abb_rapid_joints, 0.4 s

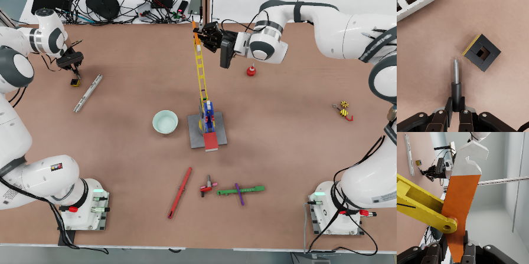R joints -1 38 46 -98 123 150 118, 606 45 326, 36 93 -6, 11 2 99, 26. L joints 21 47 -10 -89 22 130 144, 660 717 17, -10 13 -99, -58 80 16, 14. Camera -124 9 1060, 38 3 -93, 2 -100 -3
T_ROB_R: MoveAbsJ [-1.2,37.5,46.3,-97.9,123.4,150.2,117.9], vmax, fine, tool0;
T_ROB_R: g_MoveTo 26.1;
T_ROB_L: MoveAbsJ [20.9,46.9,-9.9,-88.8,21.6,129.9,143.7], vmax, fine, tool0;
T_ROB_L: g_MoveTo 13.9;

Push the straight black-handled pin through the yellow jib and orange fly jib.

T_ROB_R: g_MoveTo 0.3;
T_ROB_L: MoveAbsJ [21.1,44.1,-10.5,-89.5,20.9,127.9,144.1], vmax, fine, tool0;
T_ROB_L: g_MoveTo 0.2;
